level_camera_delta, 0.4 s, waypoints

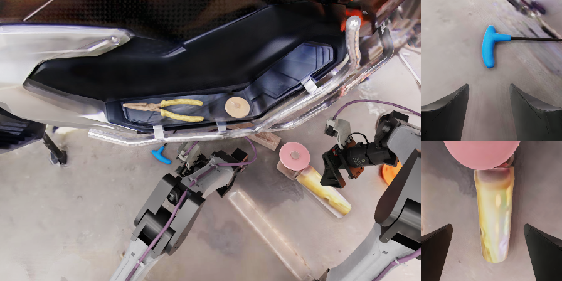R 346 779 315, -50 84 22, 71 25 65, 86. L -94 851 370, -80 31 52, 52 -6 85, 49. Camera 899, 0 88 48, 100 0 0

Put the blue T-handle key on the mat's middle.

R500501499500500500501 L440517537500498500499
